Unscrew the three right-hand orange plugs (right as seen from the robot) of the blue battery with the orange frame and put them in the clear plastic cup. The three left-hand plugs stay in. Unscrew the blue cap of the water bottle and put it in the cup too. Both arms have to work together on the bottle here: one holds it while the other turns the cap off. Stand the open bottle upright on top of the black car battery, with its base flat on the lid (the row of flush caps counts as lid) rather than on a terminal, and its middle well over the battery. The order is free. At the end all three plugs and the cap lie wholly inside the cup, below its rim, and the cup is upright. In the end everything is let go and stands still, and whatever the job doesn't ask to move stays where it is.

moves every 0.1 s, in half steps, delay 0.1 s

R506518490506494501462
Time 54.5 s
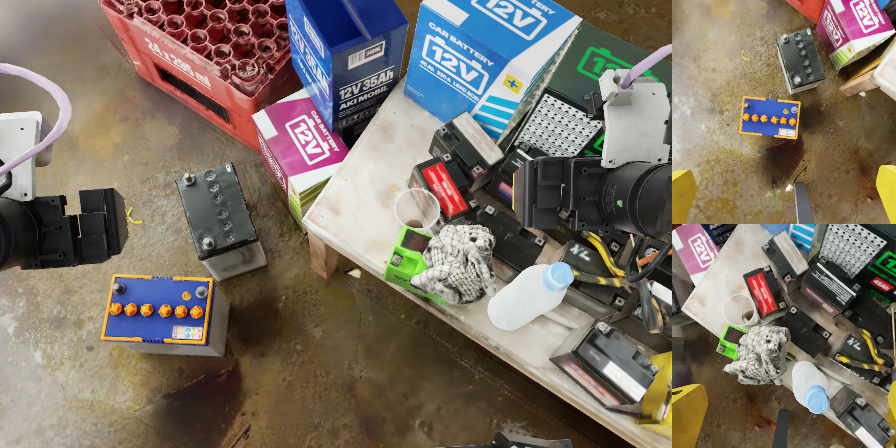C569 R560626310496587549600501505094 L432628301495589545600501509094

R510534481513490501462
R516552470519482504480
R517550467530474505500
R509528484530476503500
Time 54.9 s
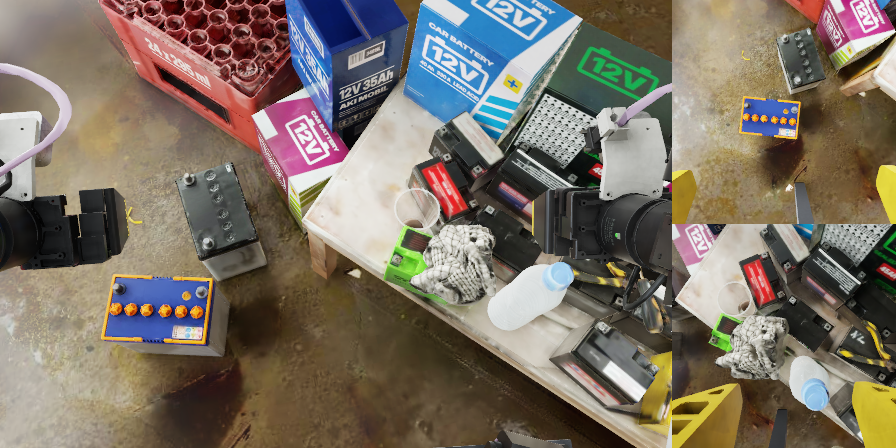C569 R564637304493586551600503508057 L432628301495589545600501509094

R504528489531470503500
R504532493536466504500
R506532488530472503500
R502526489527472502500
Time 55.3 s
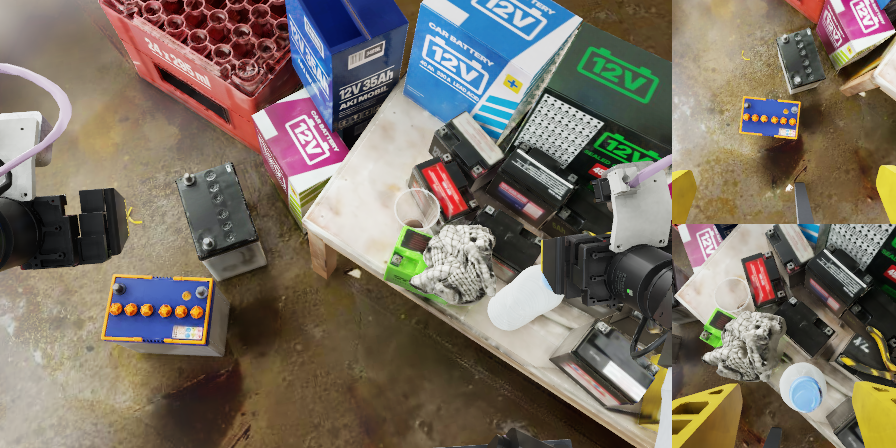C569 R568646299487580559599505515057 L432628301495589545600501509094

R495514495529470501500
R498520490527472502500
R494512493521478501500
R489506496519478502500
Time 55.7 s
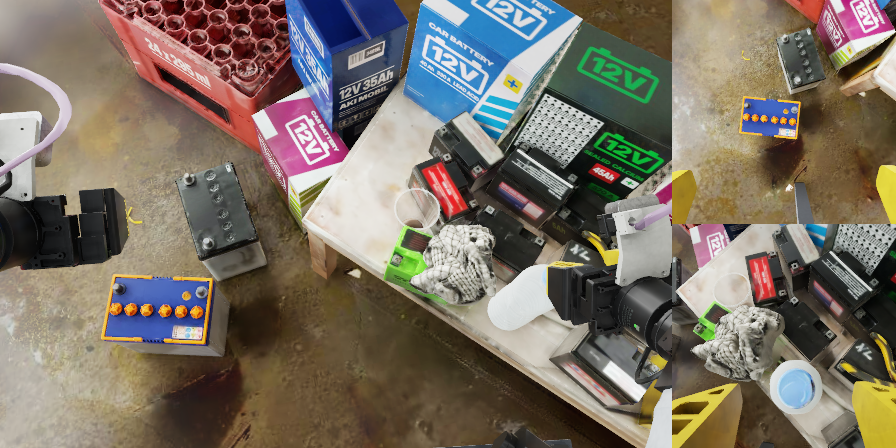C569 R569651297481574564597504524057 L432628301495589545600501509094

R489504496519480502500
R492508494515484503500
R492508492513486503500
R490502494513486503500
